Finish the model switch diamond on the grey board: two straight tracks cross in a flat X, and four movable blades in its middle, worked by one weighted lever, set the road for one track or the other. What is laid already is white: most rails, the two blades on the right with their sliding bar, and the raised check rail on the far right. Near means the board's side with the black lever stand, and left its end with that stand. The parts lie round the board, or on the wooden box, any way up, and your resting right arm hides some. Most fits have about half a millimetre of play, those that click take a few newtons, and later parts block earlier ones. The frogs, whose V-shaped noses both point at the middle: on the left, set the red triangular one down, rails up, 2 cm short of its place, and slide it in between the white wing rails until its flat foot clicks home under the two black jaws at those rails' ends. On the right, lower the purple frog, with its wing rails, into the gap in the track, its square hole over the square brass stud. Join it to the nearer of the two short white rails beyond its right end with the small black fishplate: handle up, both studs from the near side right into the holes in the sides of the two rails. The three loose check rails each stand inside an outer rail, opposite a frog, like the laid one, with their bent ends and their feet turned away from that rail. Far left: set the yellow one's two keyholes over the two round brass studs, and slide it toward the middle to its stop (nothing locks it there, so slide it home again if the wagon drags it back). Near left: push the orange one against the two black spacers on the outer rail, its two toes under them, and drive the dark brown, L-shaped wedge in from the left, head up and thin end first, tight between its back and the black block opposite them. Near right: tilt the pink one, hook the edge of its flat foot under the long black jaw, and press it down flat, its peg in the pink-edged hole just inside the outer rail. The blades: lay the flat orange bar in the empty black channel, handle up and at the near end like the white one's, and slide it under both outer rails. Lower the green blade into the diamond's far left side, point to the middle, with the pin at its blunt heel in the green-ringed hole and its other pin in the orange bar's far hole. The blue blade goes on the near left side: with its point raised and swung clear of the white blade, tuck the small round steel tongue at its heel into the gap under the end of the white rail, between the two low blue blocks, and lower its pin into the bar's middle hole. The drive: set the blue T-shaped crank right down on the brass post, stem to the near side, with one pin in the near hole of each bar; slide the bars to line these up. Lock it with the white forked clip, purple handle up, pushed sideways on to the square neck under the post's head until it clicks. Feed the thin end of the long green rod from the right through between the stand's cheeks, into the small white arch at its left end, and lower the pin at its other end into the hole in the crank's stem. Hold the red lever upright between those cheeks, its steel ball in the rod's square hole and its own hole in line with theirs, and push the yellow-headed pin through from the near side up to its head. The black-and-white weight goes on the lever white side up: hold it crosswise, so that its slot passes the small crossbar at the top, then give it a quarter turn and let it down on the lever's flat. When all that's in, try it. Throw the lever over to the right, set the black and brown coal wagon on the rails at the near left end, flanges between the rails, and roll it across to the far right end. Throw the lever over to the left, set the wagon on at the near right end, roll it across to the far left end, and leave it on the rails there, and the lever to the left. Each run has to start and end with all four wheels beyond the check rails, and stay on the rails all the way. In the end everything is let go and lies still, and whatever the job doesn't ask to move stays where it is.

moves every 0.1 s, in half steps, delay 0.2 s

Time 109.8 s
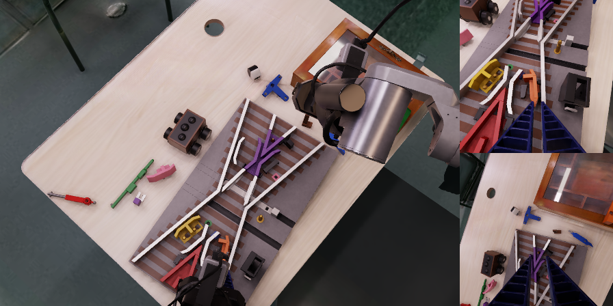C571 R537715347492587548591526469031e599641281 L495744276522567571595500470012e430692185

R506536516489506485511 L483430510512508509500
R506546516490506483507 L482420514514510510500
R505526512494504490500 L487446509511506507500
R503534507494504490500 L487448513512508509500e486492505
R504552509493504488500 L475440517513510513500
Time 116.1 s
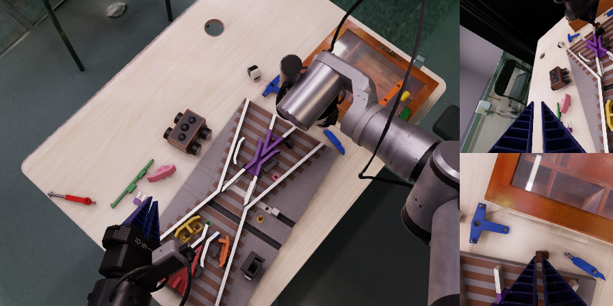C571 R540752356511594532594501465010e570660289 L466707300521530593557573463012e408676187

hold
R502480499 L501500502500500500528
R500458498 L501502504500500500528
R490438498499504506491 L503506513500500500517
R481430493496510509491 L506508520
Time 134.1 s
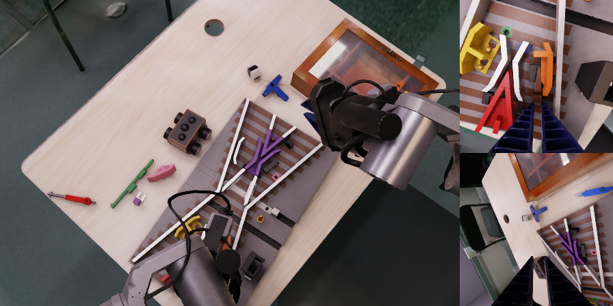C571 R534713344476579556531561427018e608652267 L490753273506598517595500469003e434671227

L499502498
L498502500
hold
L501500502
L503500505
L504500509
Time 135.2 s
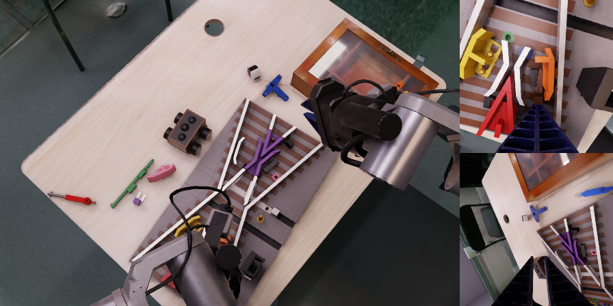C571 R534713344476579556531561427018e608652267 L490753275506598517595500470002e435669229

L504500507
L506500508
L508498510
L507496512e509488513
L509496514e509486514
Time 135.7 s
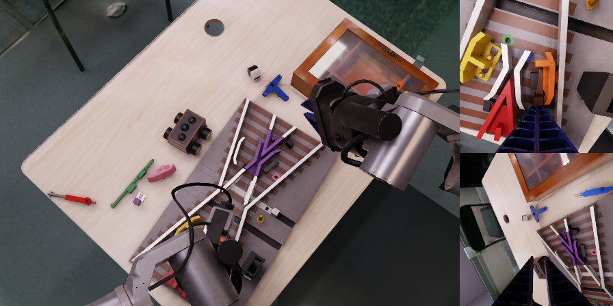C571 R534713344476579556531561427018e608652267 L490754275505599516595500470002e436669230

L508496518
L500500500500500500500
L500500500
hold
hold
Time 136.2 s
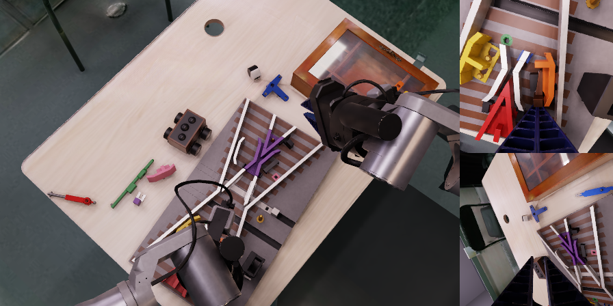C571 R534713344476579556531561427018e607653267 L490754275505599515595500470002e437667231

hold
R484492496495508505500 L501482496
R471486493489518510500 L499464487504500499500
R455482491487522513500 L491444487
R455486489485524513500 L484434488502500500500
R467488492491516510500 L488448497
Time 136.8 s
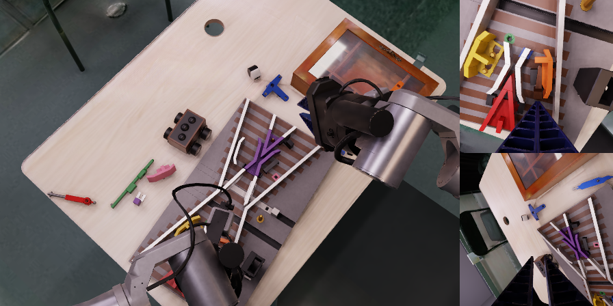C571 R530711343478582553519557420018e604655269 L489748273505598517595500470002e433666230

R465492494491516510506 L473460500510492502500
R459496490487522511506 L451458501517482506500
R459492492489516510500 L453464497515486506500
R461494493490516508505 L455472498516488504500
R457498492490520508505 L440474500518484504500
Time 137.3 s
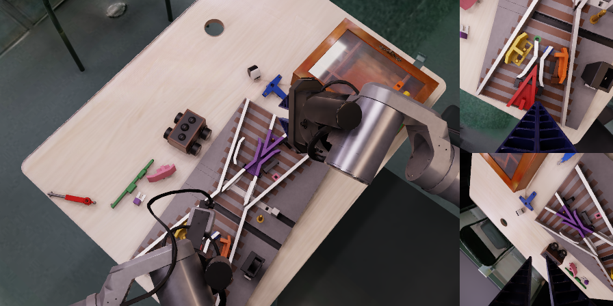C571 R521710340479585548499549413023e595661275 L481737274500596527598506479002e424661228

R453498489490520508500 L434476499516484504500
R453500489490520508500 L435480497516486502500
R451500490490520508500 L430482500516488502500
R449502488490520508500 L431484498516488502500
R470500495495510505500 L461490499510492500500
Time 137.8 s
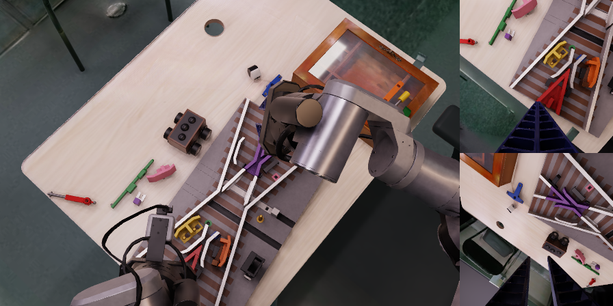C571 R510710338482588543478539411027e584665279 L464731275493591541599510494002e412659220

R469502493493510504508 L462494497508492500500
R461506491490520506508 L442492503512490501500
R446506487490520508500 L424492500514486501500e463502440
R469504493495510505500 L459496499508492500500e481508460
R468506495495512505505 L460500497508492500500
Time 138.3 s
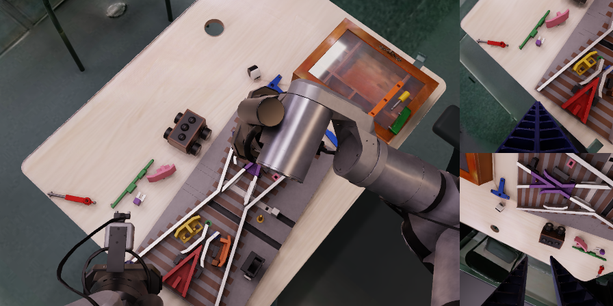C571 R500712335483591539462530413035e573668282 L449728276488585551599512505002e403657209

R461510493491520504505e461494515 L442496503516490500500
R447512488488520505500e453490518 L424498498516486500500
R470506495495512503500 L458500496508492500500
R471512493495512503500 L457500500510492500500
R461516491493520504500 L441500505517490498500
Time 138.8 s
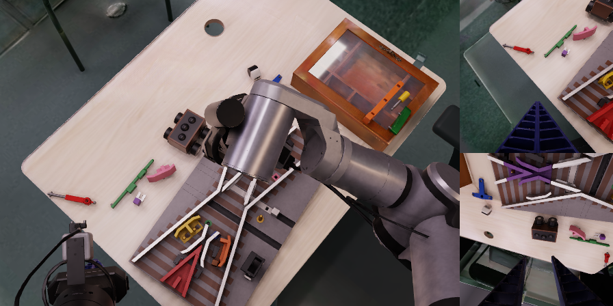C571 R491714333484592535449523417039e564669285 L436728276483579559598511514002e397656197

R450518486490522506500e451496507 L424506498517488498500
R471510493493512503500e477486511 L455506498508492500500
R470514495493512503500 L453508497511490498500
R461524493491522504500 L439506504521488497500
R454526487491520504500 L429514495519486498500e499512442
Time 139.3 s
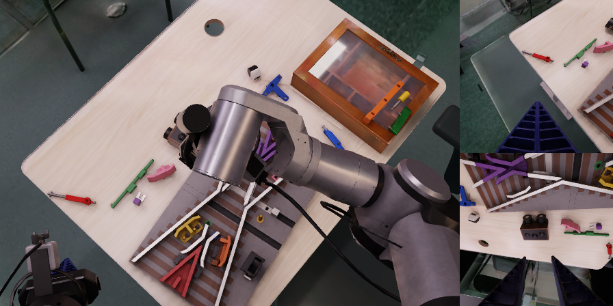C571 R483718331487594531435515426039e554669285 L424727278480570569597506522002e394655186

R455532489491524504500 L435520497517488498500e504518448
R453540491490528506500 L430524500519488496500
R463532491491520504500e462494497 L443522497513490499500
R469536493491522502500e462492497 L473514494504494501500
R468542496491526502500 L494500501
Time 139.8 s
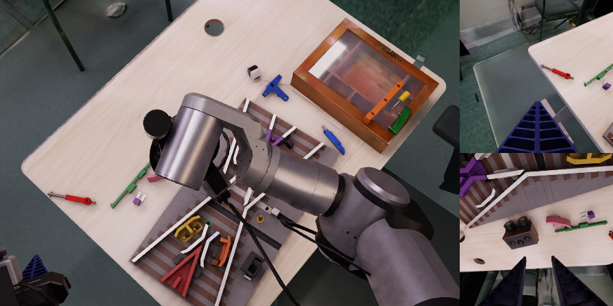C571 R472727328488596524420505440039e542671282 L407732278474558577595500532002e395658176

R471540491491520502500 L500500500
R482532498496512501500
R485530501498508500500
R488528499
R490522500500504500500
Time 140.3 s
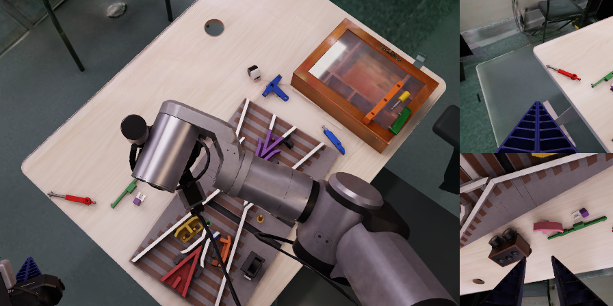C571 R466737327491597520411501454039e535671280 L406732278473557577595500533002e395658175

R492518500
R492514500500502502500
R492510500500504502500e495490505
R492510500e494490507
R495510503
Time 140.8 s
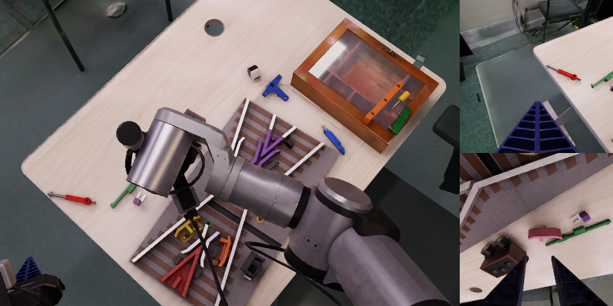C571 R464742326491598519410500457039e532671279 L407732278473557577594500533002e395658175

R495510503500502500500
R494506501
R496500501
hold
R498496501
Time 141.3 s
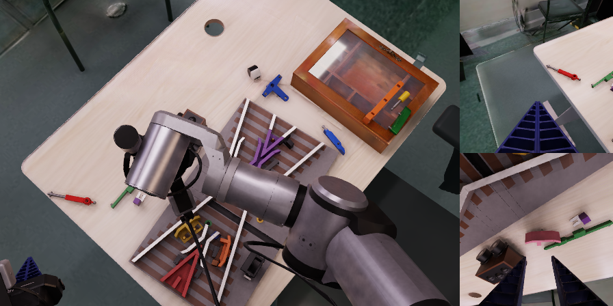C571 R464744326491598519409500458039e531670279 L406732278473557577594500533002e395658175

R498496501
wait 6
R500508502502500500475
R499516504504500501475
R500522502504500501485
R500526498
